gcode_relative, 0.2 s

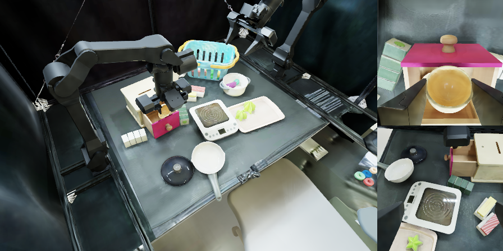R -17 -108 293, -5 75 -66, 100 6 -1, 86. L 5 181 136, 8 1 -100, -3 100 1, 37. Camera -474 402 683, 52 -35 -78, -56 -83 0

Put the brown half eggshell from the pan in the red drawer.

T2 G91 G1 X16.4 Y5.3 Z-30.3 A0.0 B-0.2 C-0.1 S33.1
